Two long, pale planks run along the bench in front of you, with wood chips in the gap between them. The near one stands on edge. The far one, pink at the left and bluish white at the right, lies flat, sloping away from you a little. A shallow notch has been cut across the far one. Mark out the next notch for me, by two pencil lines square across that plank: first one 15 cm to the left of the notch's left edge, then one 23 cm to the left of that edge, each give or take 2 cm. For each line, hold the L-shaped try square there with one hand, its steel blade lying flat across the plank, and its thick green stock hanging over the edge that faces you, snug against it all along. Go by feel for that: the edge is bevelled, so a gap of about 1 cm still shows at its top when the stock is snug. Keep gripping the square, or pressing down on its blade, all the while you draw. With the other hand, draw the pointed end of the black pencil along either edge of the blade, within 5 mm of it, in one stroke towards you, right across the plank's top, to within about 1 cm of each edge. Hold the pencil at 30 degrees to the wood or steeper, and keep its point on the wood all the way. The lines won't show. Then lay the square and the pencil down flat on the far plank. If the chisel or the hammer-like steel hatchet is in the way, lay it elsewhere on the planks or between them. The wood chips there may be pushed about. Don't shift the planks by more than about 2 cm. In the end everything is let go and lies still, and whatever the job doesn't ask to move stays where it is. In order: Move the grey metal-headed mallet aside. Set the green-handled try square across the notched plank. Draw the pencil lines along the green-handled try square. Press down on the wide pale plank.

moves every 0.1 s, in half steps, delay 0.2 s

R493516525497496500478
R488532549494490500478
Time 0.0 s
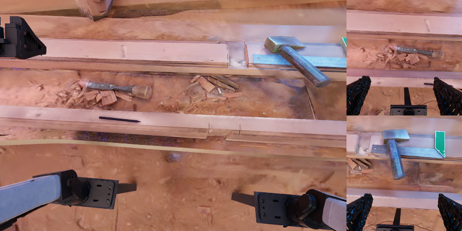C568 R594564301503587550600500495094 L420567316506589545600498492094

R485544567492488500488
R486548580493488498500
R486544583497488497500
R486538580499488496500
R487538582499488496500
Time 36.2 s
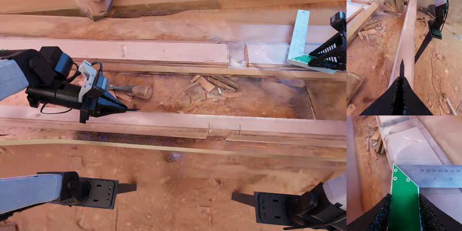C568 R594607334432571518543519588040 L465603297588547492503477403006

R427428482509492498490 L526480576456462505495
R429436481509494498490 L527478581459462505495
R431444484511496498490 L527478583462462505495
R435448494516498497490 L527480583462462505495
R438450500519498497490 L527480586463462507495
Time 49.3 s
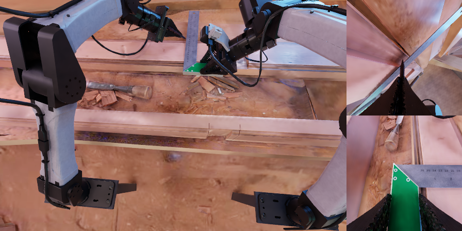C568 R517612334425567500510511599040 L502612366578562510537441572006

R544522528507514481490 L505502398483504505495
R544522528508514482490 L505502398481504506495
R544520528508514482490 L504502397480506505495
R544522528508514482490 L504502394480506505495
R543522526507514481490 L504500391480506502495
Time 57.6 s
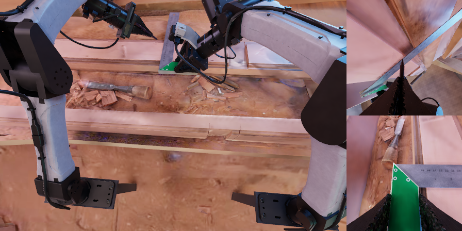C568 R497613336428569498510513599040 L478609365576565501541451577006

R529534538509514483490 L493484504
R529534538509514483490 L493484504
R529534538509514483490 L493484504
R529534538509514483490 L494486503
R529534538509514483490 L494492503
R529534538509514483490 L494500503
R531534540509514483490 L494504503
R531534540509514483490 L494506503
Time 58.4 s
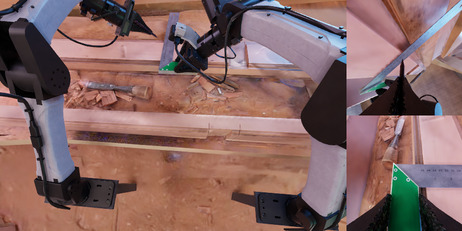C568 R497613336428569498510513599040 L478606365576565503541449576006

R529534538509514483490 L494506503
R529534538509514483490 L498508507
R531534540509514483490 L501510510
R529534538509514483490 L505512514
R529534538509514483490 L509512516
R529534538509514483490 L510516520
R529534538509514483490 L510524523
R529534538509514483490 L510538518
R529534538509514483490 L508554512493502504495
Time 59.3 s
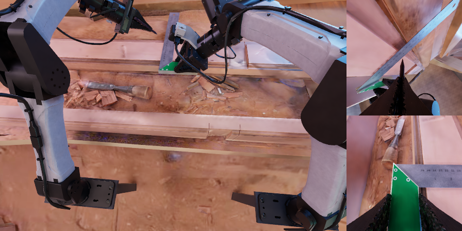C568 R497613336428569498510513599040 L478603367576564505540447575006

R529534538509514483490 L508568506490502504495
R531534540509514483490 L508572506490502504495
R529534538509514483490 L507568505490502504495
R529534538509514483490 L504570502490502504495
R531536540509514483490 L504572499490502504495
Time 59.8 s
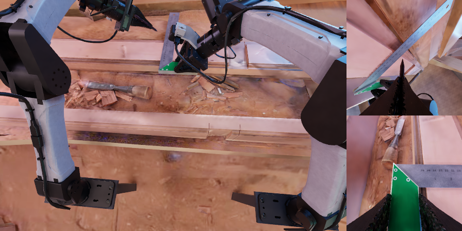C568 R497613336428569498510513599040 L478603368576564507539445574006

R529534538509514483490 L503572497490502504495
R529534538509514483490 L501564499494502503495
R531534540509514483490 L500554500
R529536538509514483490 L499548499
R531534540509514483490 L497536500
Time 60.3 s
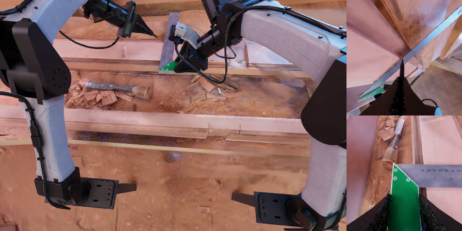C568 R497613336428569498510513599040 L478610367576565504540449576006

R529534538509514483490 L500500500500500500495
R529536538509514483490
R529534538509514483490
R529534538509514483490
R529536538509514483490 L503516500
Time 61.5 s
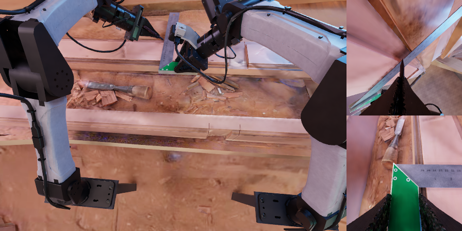C568 R497613336428569498510513599040 L483612367577564505539447575006

R529534538509514483490 L514518438
R529534538509514483490 L515518433493502501495
R529534538509514483490 L513516431493504501495
R529534538509514483490 L513516428492504500495
R529534538509514483490 L513516428492504500495
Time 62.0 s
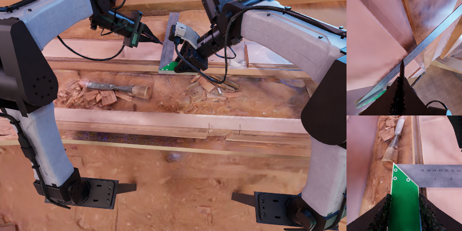C568 R497613336428569498510513599040 L483611360576564509538445574006

R529534538509514483490 L514514426492504500495
R531534540509514483490 L514514426489504499495
R529534538509514483490 L514514426489506499495
R529534538509514483490 L514514426489506499495
R529534538509514483490 L514514426489506497495
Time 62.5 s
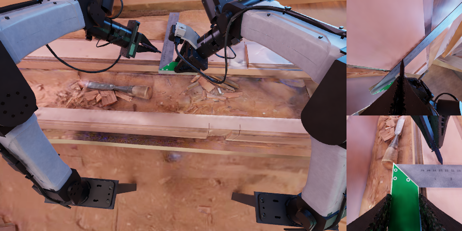C568 R497613336428569498510513599040 L482610349576565510538444574006

R529534538509514483490 L514516438489506497495
R529534538509514483490 L516516443489506497495
R529534538509514483490 L515516448487506498495
R529534538509514483490 L515516446486506496495
R529534538509514483490 L517516447486506496495
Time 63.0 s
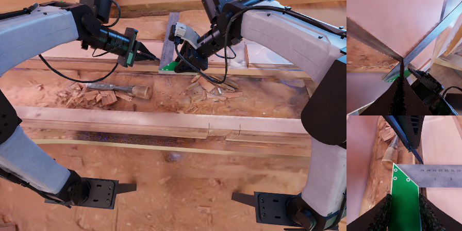C568 R497613336428569498510513599040 L481609342575565511538444573006

R529534538509514483490 L517516453486506496495
R529534538509514483490 L519518467486506496495
R531534540509514483490 L518518478486506496495
R529534538509514483490 L519516485487508495495
R529534538509514483490 L520516490487508495495
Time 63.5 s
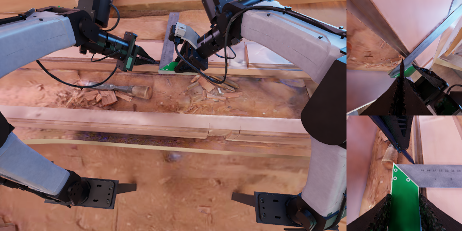C568 R497613336428569498510513599040 L481609338575566511538444574006

R529534538509514483490 L522516491487508495495
R529534538509514483490 L522516491487508495495
R531534540509514483490 L520518490489508497495
R529534538509514483490 L520518490490508495495
R529536538509514483490 L520518490490508495495
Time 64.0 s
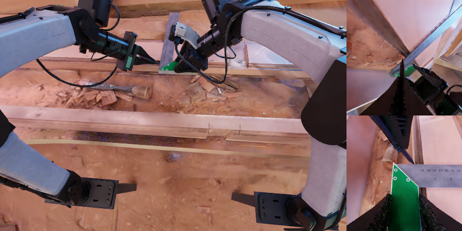C568 R497613336428569498510513599040 L481609338575566510538446575006

R529534538509514483490 L520518490490508495495
R529534538509514483490 L520518490490508495495
R529536538509514483490 L520518490490508495495
R529534538509514483490 L520518490490506495495
R529534538509514483490 L520518490490506495495
R529534538509514483490 L518512490492506494495
R529536538509514483490 L518508490495506494495
R529536538509514483490 L518506490495506494495
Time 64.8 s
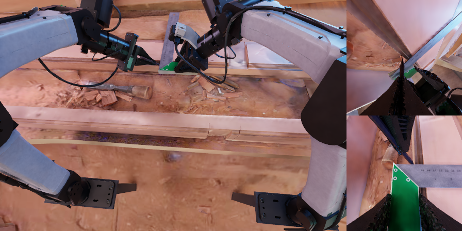C568 R497613336428569498510513599040 L481610338574566509538447576006

R529534538509514483490 L518506490495506494495
R529534538509514483490 L501482499501510501495
R531534540509514483490 L485458508508512506495
R529534538509514483490 L472436517515514513495
R529534538509514483490 L471450513514512512495
R527506532509520483490 L463472509512510516495
R524478524509526483490 L453496508510508523495
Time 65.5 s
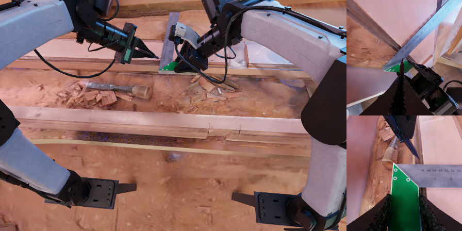C568 R497613336428569498510513599040 L481602341574567509543443570006

R523450517509530483490 L445498517514508528495
R523446517509532483490 L451502520514504525495
R523434520511544485490 L451516526520506531495
R524422524512556486490 L449530527524508538495
R524428532513566488490 L447532537530512543495
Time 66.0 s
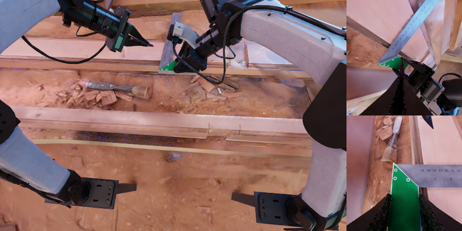C568 R497612336431572501516514598040 L478595343569571511552440560006

R519436545517570492490 L447532543536512546495
R516446556522572494490 L447532545539514546495
R509452551520570498490 L444532548540514547495
R501452543518568500490 L448528553544514546495
R497448535518566500490 L451526556547514546495
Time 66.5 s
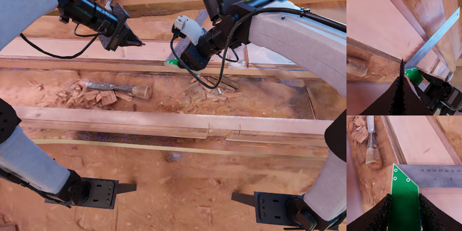C568 R503610339443579522549510587040 L471598347555581519568443546006

R497448532518566500490 L452524557549516545495
R501450534520568501490 L449522554549516545495
R507450534520570501490 L449512557552514545495
R510450534518570500490 L449504557553514547495
R511450536518570500490 L450492558557514545495
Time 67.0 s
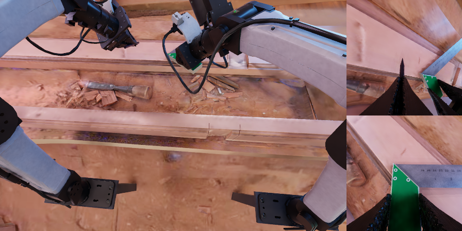C568 R502611344458581541575506566041 L466604353540587531584452526006

R509452537518570500490 L450482561559514544495
R508454539518570500490 L449476563560514543495
R509468537516570497490 L450474564562514544495
R513484529510570493490 L450476564562514544495
R519492524508572490490 L450474564562514544495
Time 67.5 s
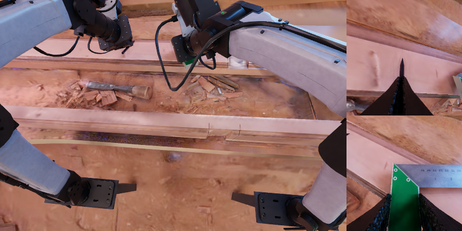C568 R503607349476579557593503536040 L461609359526585546595468506006

R522504518508568490490 L455494560556510538495
R525516513509564489490 L459514556552508534495
R525512504509550489490 L464506549544502525495
R523514501509536489490 L470498544537498517495
R517512498509524489490 L473500538528494513495
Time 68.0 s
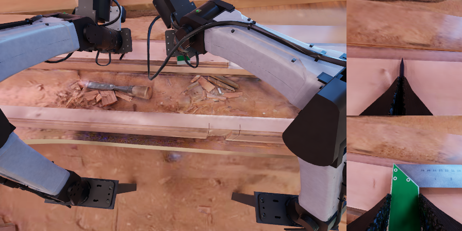C568 R503610353497579561600501503040 L456617363517578560599487489006

R513506499512518489490 L473508530522492510495
R510516499512514489490 L473516527517492509495
R509520498509512489490 L473520521512492508495
R507522496508512490490 L473522521511490509495
R509518495505510490490 L472518517510490508495
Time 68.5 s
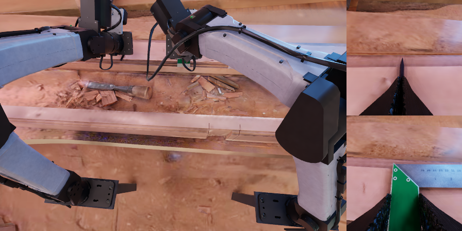C568 R504613354503578562600500495040 L456618366516572567599491485006

R509518492505510490490 L472518514508490509495
R509518492503510492526 L471516513507490507529
R509518492503510492526 L470518511505490509529
R509518492503510492524 L471518510505490509521
R509514492503510492500 L470518508505490509500
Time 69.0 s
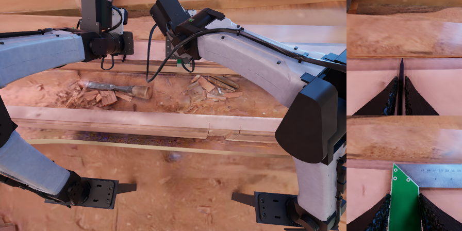C568 R504614354504577564600500494053 L456618367517570569598491485023

R509514492503508492500 L470518508505490509500
R509514489502508490500 L470518508504490510500
R509514489502508490500 L470518508504490510500
R508490485503508492500 L469496504504490510500
R508468482502510490500 L469476498504490510500
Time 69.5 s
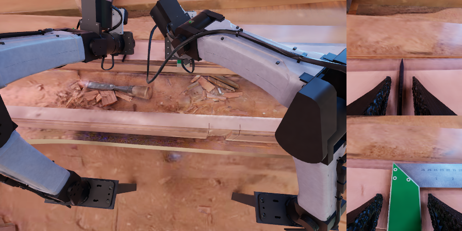C568 R504614355503577564600500494066 L456618368517570569598491485034

R507436472502508490500 L467444487504490510500
R505404463503508492500 L464412478504490510500
R505390455502508490500 L465380473505490509500
R510384445501510489500 L467358476511490506500
R515412451501510489500 L470392484511490506500
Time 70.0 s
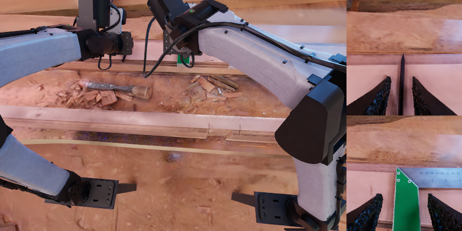C568 R503607354503577564600501494066 L455614364516573567599492485034

R523456460498510486500 L471440489507490507500
R529498463495510483500 L473480494502490509500
R527498470497510484500 L476492500502490509500
R521494476499510487500 L477484505507490507500
R520492477499510487500 L477482507508490506500
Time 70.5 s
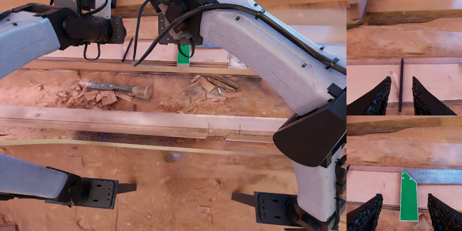C568 R502595351502576565600502495066 L455601361516571568599492485034

R518490478502510487500 L477480510510490508500
R518490481503510489500 L477480510510490508500
R516488482503510489500 L477480510510490508500
R516488482503510489500 L477480510508490506500
R515488481503510489500 L477480510508490506500
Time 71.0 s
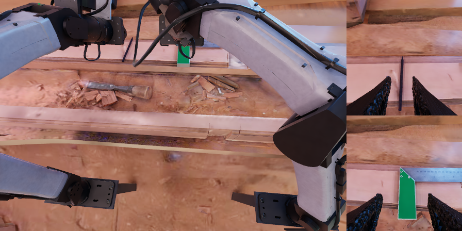C568 R502595350503577563600501494066 L455601361516572568599492485034

R515488481502508490500 L478482509508492506500
R515488481502508490500 L481480509508492506500
R514488482502508490500 L481482509507492505500
R514488482502508490500 L483482508508494503500
R514488482502508490500 L483480508508494503500
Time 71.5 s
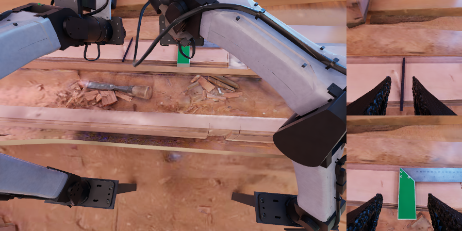C568 R503595350503577564600501494066 L454601361514572568599493486034

R514488482503508492500 L483480508508494503500
R514488482503508492500 L483480508508494503500
R512488484503508492500 L483482508508494503500
R512488484503508492500 L483480508508494503500
R512488484503506492500 L484480509508494503500
R511488485503506492500 L484480509508494503500
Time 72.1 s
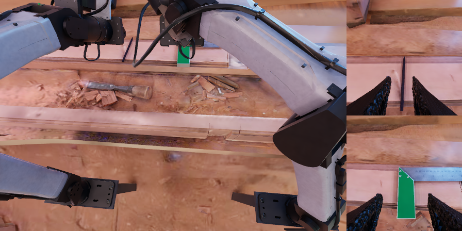C568 R503595350505577563600500493066 L454601361514572568599494486034

R511488485503506492500 L484480509508494503500
R512488486503506492500 L483480508508494503500
R511488485503506492500 L483480508508494503500
R511488485503506492500 L484482509508494503500
R511488485503506492500 L485482508508494503500
R511488485502506493500 L485482508508494503500
R511488485502506493500 L485482508507494502500
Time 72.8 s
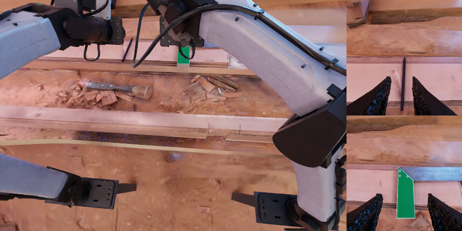C568 R503595350505577564600499493066 L454601361514572568599494487034

R509488489503504494500 L487482506507496502500
R509486492504504496500 L487482506507496502500
R507486493504504496500 L487482506507496502500
R507486493504504496500 L487482506507496502500
R507486493503504497500 L487482506507496502500
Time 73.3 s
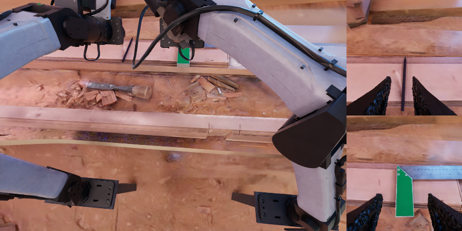C568 R503595349507577563600498492066 L453601361513572568599494487034

R507486493503504497500 L490482507507496502500
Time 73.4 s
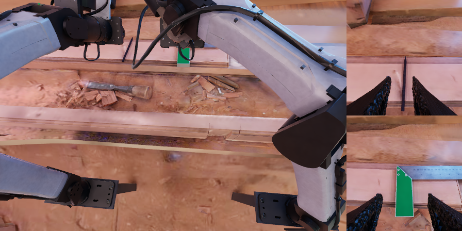C568 R503595349507577563600497492066 L453601361513572568599494487034

done
